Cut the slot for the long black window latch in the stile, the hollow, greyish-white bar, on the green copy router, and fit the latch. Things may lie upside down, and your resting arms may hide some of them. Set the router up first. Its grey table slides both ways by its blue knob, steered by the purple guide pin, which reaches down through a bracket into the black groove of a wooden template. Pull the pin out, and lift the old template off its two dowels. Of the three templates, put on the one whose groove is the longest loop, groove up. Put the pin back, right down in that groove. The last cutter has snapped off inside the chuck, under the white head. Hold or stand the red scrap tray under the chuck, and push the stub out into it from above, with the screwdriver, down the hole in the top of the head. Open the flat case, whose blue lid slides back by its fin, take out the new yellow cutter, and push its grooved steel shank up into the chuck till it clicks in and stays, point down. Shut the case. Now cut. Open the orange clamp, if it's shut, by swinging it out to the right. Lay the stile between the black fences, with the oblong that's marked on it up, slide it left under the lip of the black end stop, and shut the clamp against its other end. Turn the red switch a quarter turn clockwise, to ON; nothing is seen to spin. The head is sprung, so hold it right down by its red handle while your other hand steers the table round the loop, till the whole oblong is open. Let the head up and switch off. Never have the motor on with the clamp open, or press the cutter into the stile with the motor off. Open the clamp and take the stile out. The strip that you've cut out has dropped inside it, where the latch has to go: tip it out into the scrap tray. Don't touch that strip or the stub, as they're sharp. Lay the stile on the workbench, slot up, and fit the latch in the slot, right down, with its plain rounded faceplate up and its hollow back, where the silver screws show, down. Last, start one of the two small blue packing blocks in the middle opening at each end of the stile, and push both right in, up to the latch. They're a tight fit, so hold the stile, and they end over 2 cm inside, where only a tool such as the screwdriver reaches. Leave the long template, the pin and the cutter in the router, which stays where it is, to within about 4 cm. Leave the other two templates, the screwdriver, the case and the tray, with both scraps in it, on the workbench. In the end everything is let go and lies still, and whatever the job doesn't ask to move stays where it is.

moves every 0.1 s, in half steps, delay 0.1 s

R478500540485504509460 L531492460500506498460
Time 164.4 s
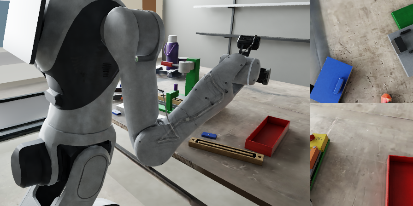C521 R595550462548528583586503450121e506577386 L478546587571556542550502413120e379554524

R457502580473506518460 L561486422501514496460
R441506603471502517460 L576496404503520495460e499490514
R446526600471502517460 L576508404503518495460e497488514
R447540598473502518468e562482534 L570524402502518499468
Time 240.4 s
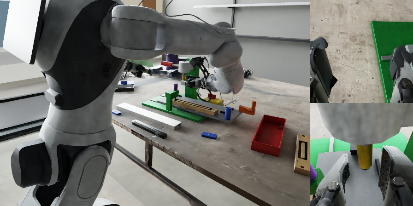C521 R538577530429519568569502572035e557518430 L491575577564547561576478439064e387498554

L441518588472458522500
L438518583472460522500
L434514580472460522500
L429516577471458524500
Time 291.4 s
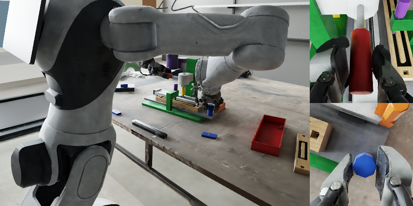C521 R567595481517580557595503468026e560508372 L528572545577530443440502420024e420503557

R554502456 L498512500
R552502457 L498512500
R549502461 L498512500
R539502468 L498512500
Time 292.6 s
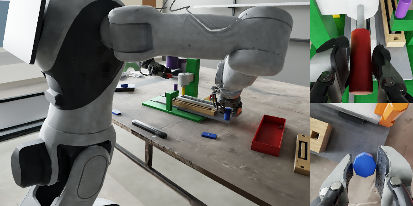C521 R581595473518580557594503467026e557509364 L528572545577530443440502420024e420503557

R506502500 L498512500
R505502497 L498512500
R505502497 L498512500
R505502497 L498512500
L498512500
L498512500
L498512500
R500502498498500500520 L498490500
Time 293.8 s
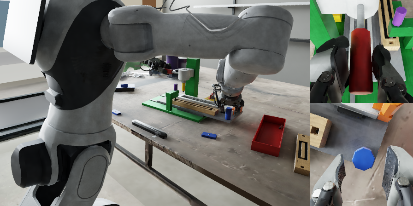C521 R582588472517582555594503466045e558507367 L528563545576531443440502420024e417498557

R495430596498486500500 L498446500
R491456617496482499500 L498468500
R492468624496480499500e535492614 L498492500
R492486624494482500500e525504622 L498500500502500500522
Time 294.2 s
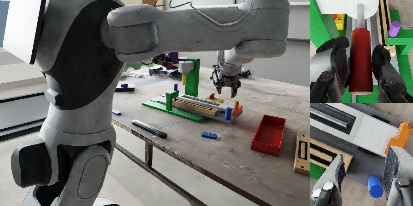C521 R581579490512583554597502475045e562503379 L528557545576531443440502420024e415494557

R489500627496482501500 L498500500501500502522
R487514625496482501500 L479488517500492500518
R488522621494482500500 L458474535500484500500
R489530619494484500500 L450466545500478500500
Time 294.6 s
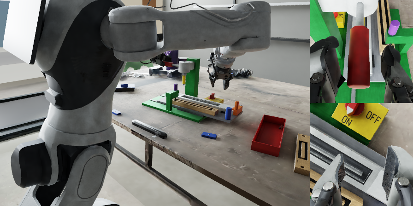C521 R579580514504586552599502489045e565505404 L525555548578532446443502418044e411493557

R491532619494484500500e462540637 L452462542500480500500
R493520570496490501500e474530580 L472476522500488500500
R496506524 L492490506
hold
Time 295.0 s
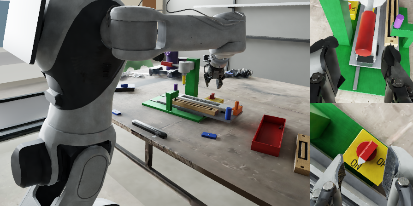C521 R577585532499587549600502497045e560510425 L517550555584532455452502412044e399490556

R500496502
R498496501
R500496502
R498496501
R498496501
R498496501
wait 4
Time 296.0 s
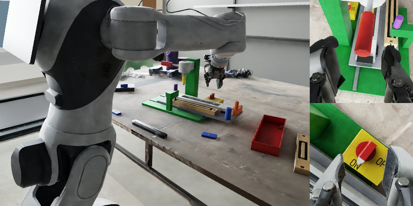C521 R577585532499587549600502497045e560510425 L517550554584532456452502412045e399490556

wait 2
R500522500
R502544499
R501558496
R499554498
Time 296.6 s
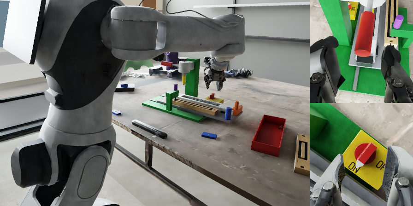C521 R577591532499587549600503497045e559512426 L517550554584532456452502412045e399490556

R498542500
R499532498
R500516498500500500494
R500508498500500500494
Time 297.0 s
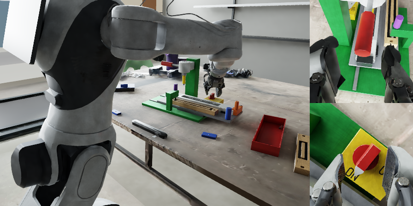C521 R577596532499587549600503497044e558515427 L517550554584532456452502412045e399490556

R500504500500500498488
R500504500500500500488
R500504498498500500488
R498504500498500500488
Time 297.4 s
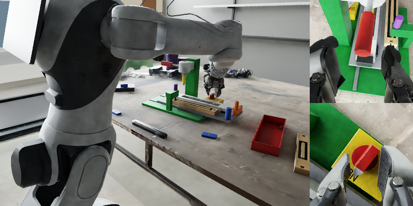C521 R578597532500587549600502497028e558515427 L517550554584532456452502412045e399490556

R496502501500500500488
R498502500500498500488
R498502500500498500489
R498504500500500500491
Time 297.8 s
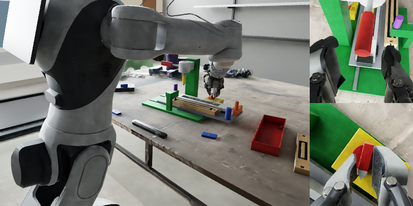C521 R577597532499587549600502497015e558515427 L517550554584532456452502412045e399490556

R498504500500500500493
R498504500500500500494
R498504500500500500495
R498504500500498500495
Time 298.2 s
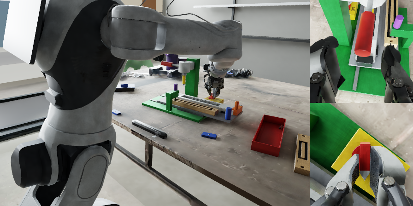C521 R577596532500587549600502496011e558515427 L517550554584532456452502412045e399490556

R498504500500498500504
hold
R498504500500480500500
R496504499500460500500
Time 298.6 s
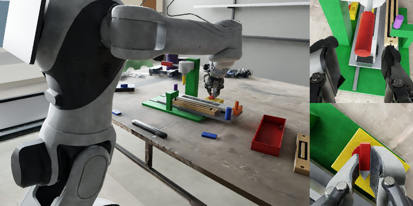C521 R577596532496587549600502503011e558515428 L517550554584532456452502412045e399490556

R498504500501456496500
R498504500504458493500
R498504500507458487500e494512509
R498504500508458485500
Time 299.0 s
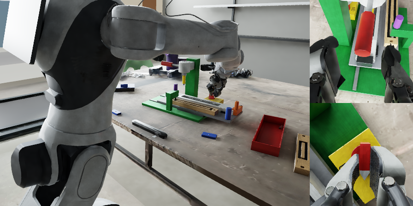C521 R577596531486586549595498532011e557516431 L517550554584532456452502412045e399490556

R498504501510460484500
R498504501509462482500
R498504500507462479500
R500504500508462477500
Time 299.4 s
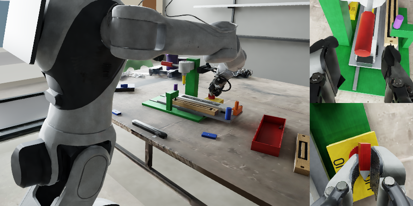C521 R578597531482585550580483558012e556516432 L517550554584532456452502412045e399490556

R500504500508462477500
R500504500506462477500
R500504500502478484504
R501504502500496494500
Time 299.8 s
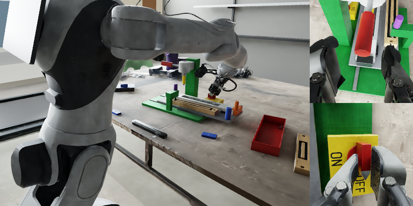C521 R578597530482585549558469575013e555515433 L517550554584532456452502412045e399490556

R501504502500500498522
R501504502500500498522
R499504498500500500514
R499504498
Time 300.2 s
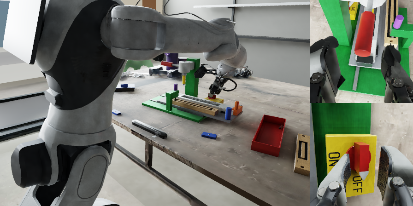C521 R578597531482585550558468575032e555515433 L517550554584532456452502412045e399490556

hold
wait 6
R501458496500502500500
R502416492500506502500
R511408482505520505507
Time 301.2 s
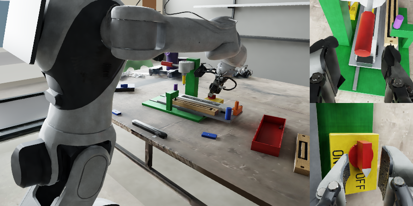C521 R578593529483585549559469574033e557513430 L517550554584532456452502412045e399490556

R514432470506530508507
R515456450505540512500
R515460442507548512500
R516470436505550514500
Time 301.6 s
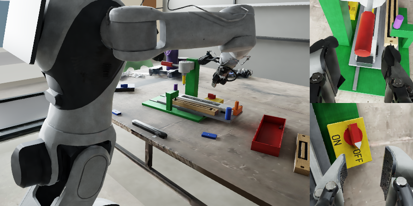C521 R582580521493582557582471550040e563506413 L517550554584532456452502412045e399490556

R514478437507550514500
R514484437507550514500
R512488435506550516500
R513488439507550514500
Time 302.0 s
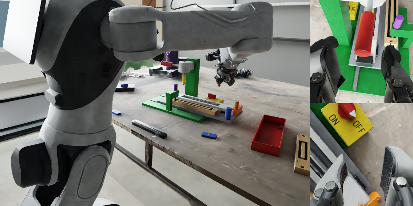C521 R585577511506579560596478518040e565505397 L517550554584532456452502412045e399490556

R513490439507550514500
R513494439507550514500e492520440
R514496437507550514500e489524446
R511506439506550516500
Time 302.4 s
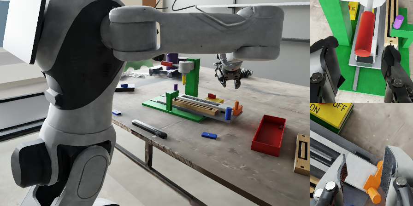C521 R590575499523578559597488479040e564507384 L517550554584532456452502412045e399490556

R513512439506550516500
R513524439506550516500
R513532439507550514500
R504524466502528509500
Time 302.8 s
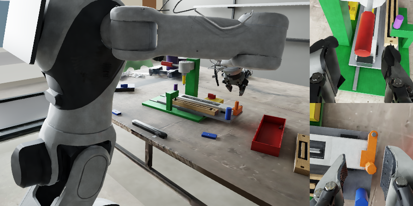C521 R594578487536578551582500443040e562510376 L517550554584532456452502412045e399490556

R496508491500506502500
R498498501
hold
hold
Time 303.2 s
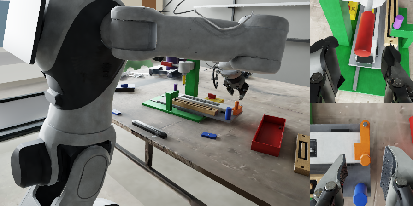C521 R594580484538579549577502436040e561512375 L517550554584532456452502412045e399490556

hold
R500518500
R500540500
R499550498500500502495
R497550497500500502495
R497536497498500501492
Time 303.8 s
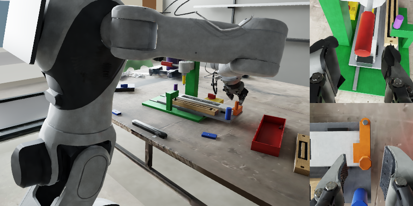C521 R594587484538578550577502436036e562514376 L517550554584532456452502412045e399490556

R497528497498500501494
R500514500500500500490
R498508500500500502490
R498502500500500502490
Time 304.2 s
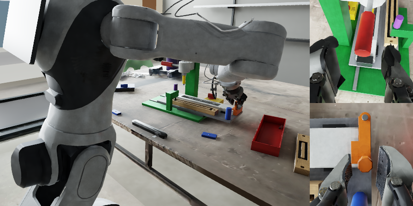C521 R594591484538578549577502436024e562515377 L517550555584532456452502412045e399490556

R498502500500500500490
R500500500500500500490
R498500500500500500492
R498500500500500502492
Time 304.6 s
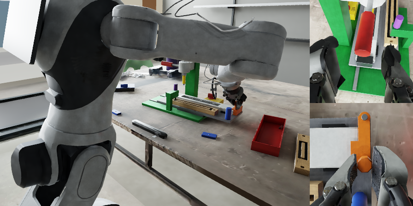C521 R594591484538578549577502436016e562515377 L517550555584532456452502412045e399490556

R498500500500500502495
R498500500500500500495
R512500493500482500505
R524500485500466500500
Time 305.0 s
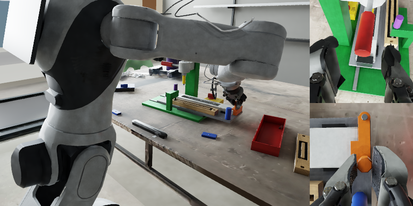C521 R594591484535578552581503441016e561514376 L517550555584532456452502412045e399490556

R538500481498466500500
R544500480498468500500
R549500485499466498500
R555500487499468498500
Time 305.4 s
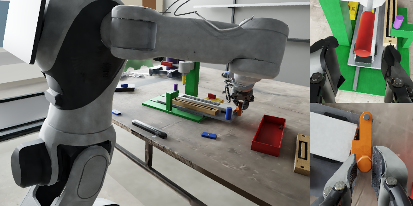C521 R598591482517578560595504468016e561514374 L517550555584532456452502412045e399490556

R555500493499470498500e507512522
R559500496499470498500e510514535
R556500508500472498500
R551500517501472496500
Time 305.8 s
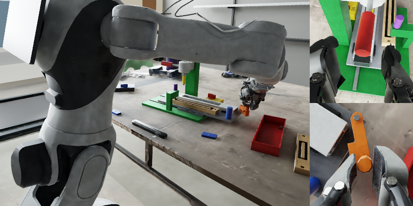C521 R606591482500579562600504495018e563515381 L517550555584532456452502412045e399490556

R544500523500472498500
R538500528500472498500
R526500519500486498500
R513500507
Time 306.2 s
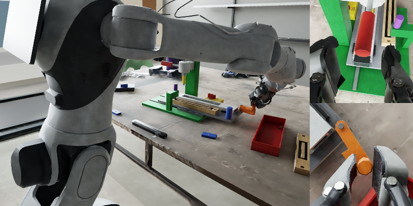C521 R612591485490578561599503513017e565516393 L517550555584532456452502412045e399490556

R504500501500502500524
R504500501500502500524
R500500500500500500516
hold
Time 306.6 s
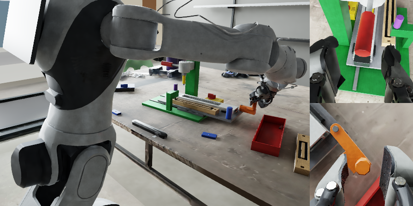C521 R613591486490578561599502513039e565516394 L517550555584532456452502412045e398490556

hold
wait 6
R500458500 L478492513502486500500
R498416501 L459484525503472503500
R471406524502484499532 L458492469512488517500
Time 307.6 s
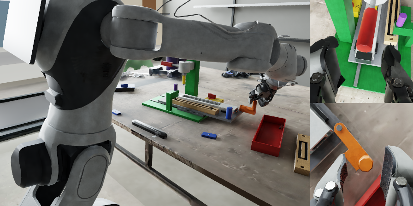C521 R612587485490579560599503513040e565515394 L514550557586534462459503409045e394490555

R439424538502468499532 L470504408522512534500
R434460541502470499520 L483500403521520530500
R446484536502476499505 L491500428516516520500e500488498
R450500529500476500500 L491508438514512520500e508492500
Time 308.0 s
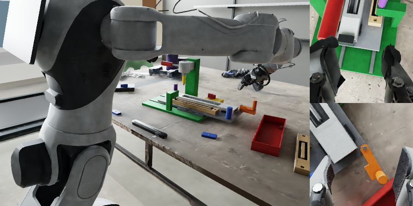C521 R600575491479579558595502532071e565510395 L508552542574557465453507412045e387485552

R450500529500476500500 L491508436514512520500
R459502525500482500500 L491508444511512515500
R466504520500484500500 L493508455508510510500
R476504515498486500500 L496510468506506508500
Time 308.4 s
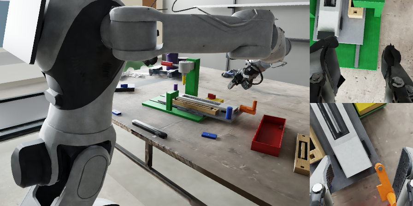C521 R591575497470577556590502545071e565505400 L506555531564568465446507416045e390483552

R484504506496488499500e493428546 L496506474504504507500
R489502503496490499500e488434548 L497506479504504507500
R496504499495492497500 L497506479505504505500
R485504509497488497500 L495508470506506508500
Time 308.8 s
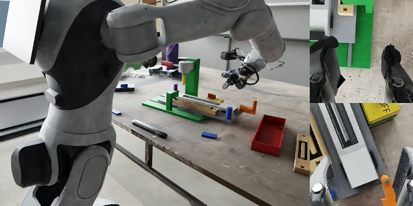C521 R587576498467578553586502550071e563494409 L505556527560572466444507417045e392481552

R474504514498484500500 L493510463508506510500
R465510518498480500500 L491516452507508512500
R463518517495478497500 L489522444509508513500
R460522519495478497500 L490526442509510513500e540494504
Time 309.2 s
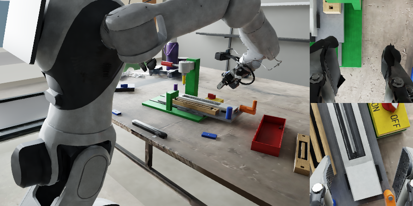C521 R580578502460578549579502561071e558489422 L503560518552579468440507420045e399478553

R457520522499478498500 L488524439509510515500e544496505
R443544529498472500500 L486540418508510516500
R426562541500466500500e482558557 L481556396510512517500
R451546525498480500500 L474568390508512516500
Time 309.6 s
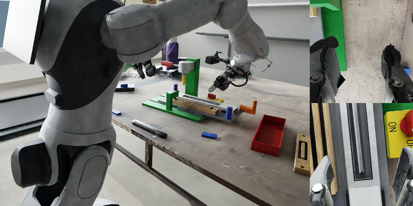C521 R571584507453579541567502574071e555491431 L501567505543585471436506424045e409476553

R483514510 L473572392505510512500
R503498505 L475576393502506507500e599548498
R501498502 L475578393e598568494
Re490496516 L475580393
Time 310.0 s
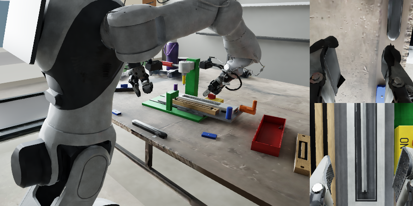C521 R566588508451579538563502577071e554495435 L497582485537589474433506426045e430480551

Re487496517 L475580395
L481548435
L489516477
R499498504
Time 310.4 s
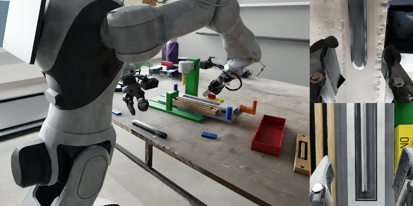C521 R567588508451579538563502577071e552494437 L493594469535590472432504427045e445492548

R499498504
hold
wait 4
R482516516 L516522487
R463532532 L529544476
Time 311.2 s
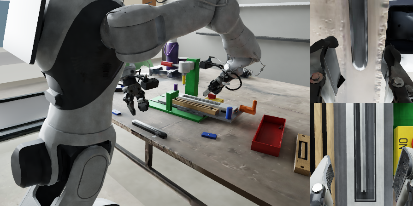C521 R566588510452579538564502577071e552496438 L495595468536589472432505427045e447494547

R460544529 L524554477
R467546523 L518552484
R483540512 L508542492
R491532504 L502532499e505532497
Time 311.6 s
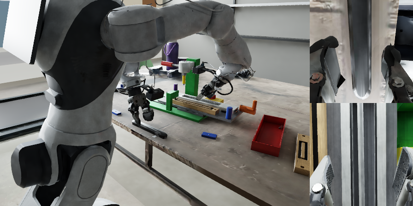C521 R559597515451579538563502577071e550500442 L499605465536589472431505427045e453500543

R500518500500500500460 L498516501500498502460e498520501
R500506500500500500460 L496506501500498502460
R500500500500500500460 L500500500500498500469
R498500500500500500460 L500500500500498500473
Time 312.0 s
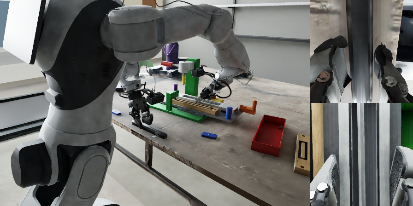C521 R559599515451579538563502577060e550502442 L499607465535589472432504427028e454503543

R498500500500500500460 L500500500500500500473
L498500500500500500473
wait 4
R511500490 L495462505
R523498481 L493426511
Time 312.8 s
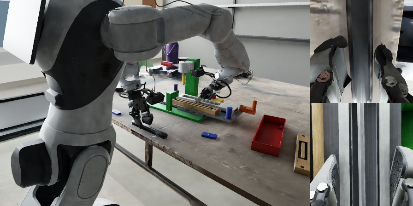C521 R559599515451579538563502577060e550501442 L499606465535589473432504427028e452502544

R522474479 L479428544
R513450481 L456448578500498498490
R526440463 L438470598e367468555
R545444443 L435476601500494500490e350478547
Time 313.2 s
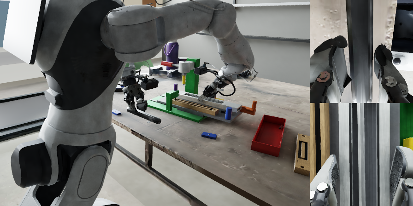C521 R563592509450578537563503578060e552497437 L490594478536589473432505427028e434491552

R567460428 L431482602500492502490
R576468426 L435480603500494500490
R560468441 L450484582
R536460462 L466488562e389508491
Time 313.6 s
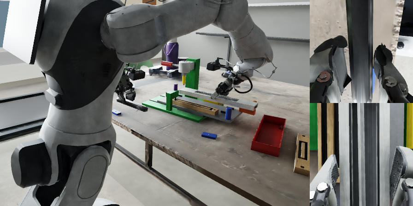C521 R574586495451579537563503578060e556492430 L478591496536590473434504425028e407488556

R524454471 L468488552500496498490e401518485
R525456467502504500490 L470488552
R521466464500512500490e491456485 L470488552
R516472463499516498490e486448488 L470490554502496500490
